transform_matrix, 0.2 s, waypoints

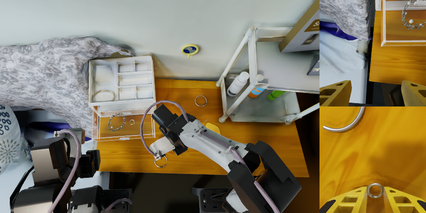R 207 -48 20, 1 0 -100, 86 51 1, 16. L 144 246 175, 47 4 -88, 7 -100 -1, 53. Camera 68 13 807, 34 0 -94, -1 -100 0
right matrix: -0.507 0.862 0.011 0.207 0.862 0.507 -0.001 -0.048 -0.007 0.009 -1.000 0.020; gripper: 0.016
left matrix: 0.881 0.066 0.468 0.144 0.054 -0.998 0.039 0.246 0.470 -0.009 -0.883 0.175; gripper: 0.053

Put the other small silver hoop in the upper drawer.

right matrix: -0.484 0.874 0.032 0.207 0.875 0.483 0.026 -0.048 0.007 0.041 -0.999 0.037; gripper: 0.000
left matrix: 0.881 0.066 0.469 0.144 0.054 -0.998 0.038 0.246 0.470 -0.009 -0.882 0.175; gripper: 0.054
